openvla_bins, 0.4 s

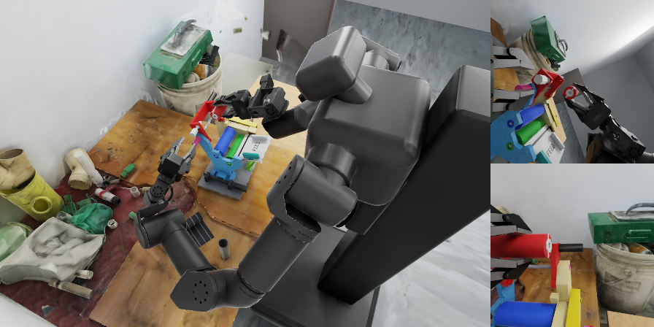R -86 -190 1035, -84 0 54, 41 66 64, 36. L -190 -59 982, 31 -73 60, 86 49 15, 33. Camera 1028, 0 -58 -82

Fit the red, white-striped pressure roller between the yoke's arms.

121 138 128 128 128 131 0 127 128 128 130 138 129 80
